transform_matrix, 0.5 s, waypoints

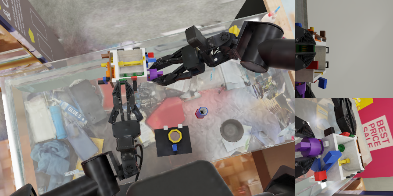R 416 -63 50, -1 88 -48, 96 -12 -24, 39. L 395 44 98, 99 -13 0, -13 -99 0, 15. Camera 167 23 961, 20 -5 -98, -24 -97 0
right matrix: 0.274 0.962 -0.011 0.416 0.467 -0.122 0.876 -0.063 0.841 -0.245 -0.483 0.050; gripper: 0.039
left matrix: -0.001 -0.133 0.991 0.395 0.002 -0.991 -0.133 0.044 1.000 0.002 0.001 0.098; gripper: 0.015

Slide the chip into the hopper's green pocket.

right matrix: 0.273 0.962 -0.009 0.416 0.467 -0.124 0.875 -0.063 0.841 -0.243 -0.483 0.050; gripper: 0.000
left matrix: -0.001 -0.133 0.991 0.394 0.003 -0.991 -0.133 0.044 1.000 0.002 0.002 0.097; gripper: 0.030
